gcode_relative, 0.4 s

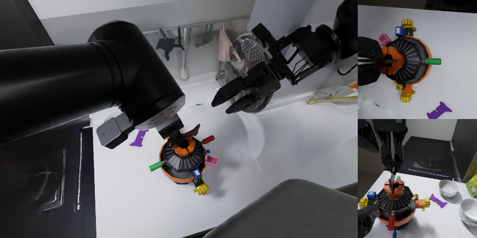R 428 -106 330, 0 77 -64, 18 -63 -76, 92. L 407 12 266, 7 -25 -97, 97 24 1, 6. Camera 143 81 766, 54 -15 -83, -26 -97 0

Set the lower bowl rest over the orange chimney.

T1 G91 G1 X-0.1 Y-0.2 Z0.3
T2 G91 G1 X0.1 Y1.1 Z-3.6 A0.0 B0.0 C0.0 S0.0
